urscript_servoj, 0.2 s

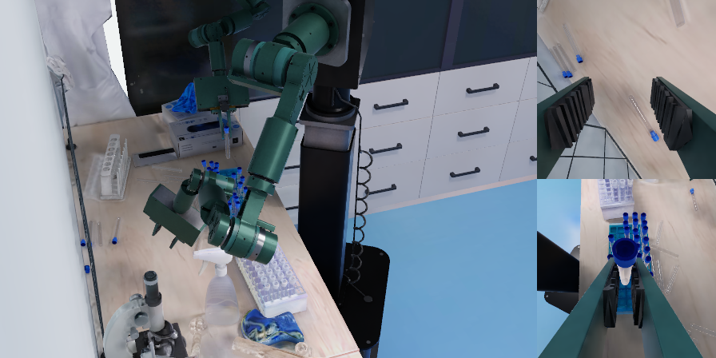R joints -55 82 35 -81 63 69 -51, 270 36 227, -26 59 -77, 92 40 0, 11. L joints 90 43 -37 -110 -7 50 25, 337 392 130, 40 -25 -88, -87 19 -45, 48. Torso joints 61. Base. Head 12 65. Camera -225 1655 1352, 18 -78 -61, -97 -22 0
servoj([-0.9645, 1.4253, 0.6144, -1.4208, 1.0976, 1.1959, -0.8960]) # right
rq_move(220) # right
servoj([1.5635, 0.7524, -0.6482, -1.9192, -0.1164, 0.8664, 0.4344]) # left
rq_move(103) # left
set_torso([0.061])
set_base([0.000, 0.000, 0.0000])
set_head([0.2013, 1.1276])

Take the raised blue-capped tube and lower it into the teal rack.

servoj([-1.0148, 1.4095, 0.6347, -1.3796, 1.0977, 1.1930, -1.0059]) # right
rq_move(255) # right
servoj([1.4380, 0.7257, -0.6769, -1.8353, -0.4611, 0.9243, 0.4010]) # left
rq_move(101) # left
set_base([0.000, 0.000, -0.0003])
set_head([0.2002, 1.1261])
